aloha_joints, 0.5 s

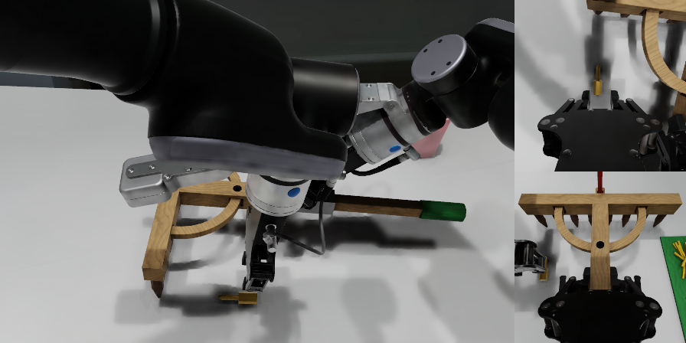R joints 68 21 -79 -48 35 11 58, 552 -22 75, 6 70 -71, 100 -9 -1, 24. L joints -103 -8 137 -66 110 -50 41, 449 4 61, 4 12 -99, 100 0 4, 25. Camera 89 35 577, 71 -6 -71, -3 -100 5
[-1.789, -0.139, 2.384, -1.156, 1.915, -0.871, 0.721, 0.38, 1.189, 0.370, -1.381, -0.836, 0.612, 0.194, 1.009, 0.36]

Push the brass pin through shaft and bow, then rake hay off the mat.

[-1.694, -0.130, 2.323, -1.085, 2.081, -0.881, 0.818, 0.39, 1.189, 0.370, -1.381, -0.836, 0.612, 0.194, 1.009, 0.00]
